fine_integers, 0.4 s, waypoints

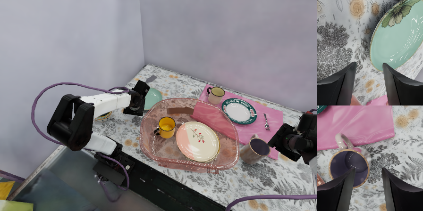R 327 -312 160, 63 -14 -76, -25 -97 -4, 44. L 291 331 77, 38 39 -84, 81 30 51, 45. Camera -123 4 726, 57 29 -77, 46 -89 1
32690,-31183,16024,28735,-3894,10594,4384,29108,33122,7709,15882,24418,8485,4467

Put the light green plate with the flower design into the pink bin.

32684,-31171,16034,28731,-3890,10591,4450,31604,33764,3082,16279,24993,8581,4587
